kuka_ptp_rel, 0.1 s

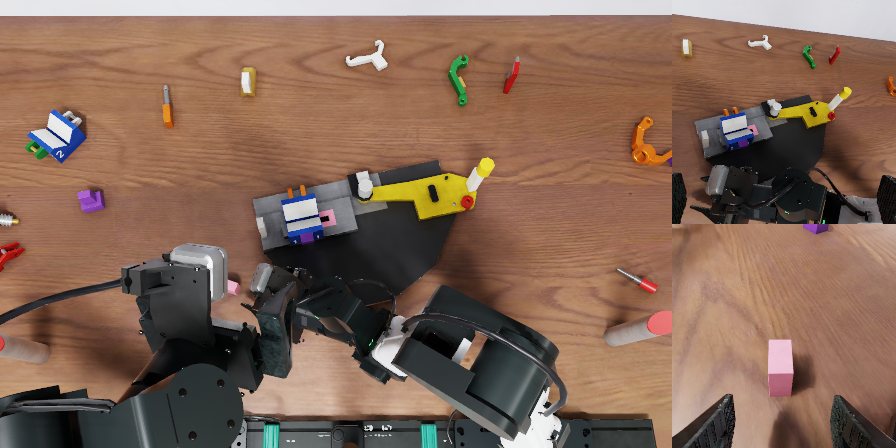R joints 57 116 35 59 -11 -4, 221 149 46, 34 86 -38, 93 -36 0, 47. L joints -71 50 81 -74 -39 -51, 157 110 378, 78 -34 -52, -21 -93 29, 92. Camera 41 24 908, 32 0 -95, 0 -100 0

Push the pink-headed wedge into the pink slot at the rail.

R: PTP_REL {A1 -0.05, A2 0.23, A3 0.09, A4 -0.02, A5 -0.21, A6 -0.13}
R: GRIP(46.8)
L: GRIP(93.0)
